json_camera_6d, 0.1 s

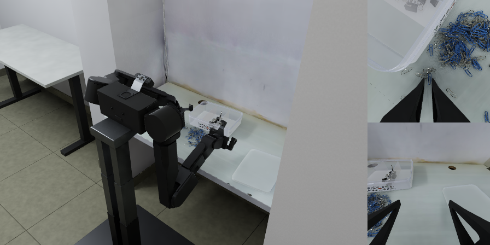R 228 78 1823, 61 -10 79, 76 36 -54, 99. L -4 12 2090, 41 76 51, -2 57 -82, 15. Camera 1214, 0 -83 -56
{"right": {"position": [0.228, 0.078, 1.823], "rotation": [0.228, -0.927, -0.297, 0.763, 0.360, -0.537], "gripper": 0.099}, "left": {"position": [-0.004, 0.012, 2.090], "rotation": [0.913, -0.328, -0.245, -0.018, 0.566, -0.824], "gripper": 0.015}}

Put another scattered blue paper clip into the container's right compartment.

{"right": {"position": [0.228, 0.078, 1.823], "rotation": [0.228, -0.927, -0.297, 0.763, 0.360, -0.537], "gripper": 0.099}, "left": {"position": [-0.005, 0.013, 2.092], "rotation": [0.920, -0.322, -0.224, -0.002, 0.566, -0.825], "gripper": 0.029}}
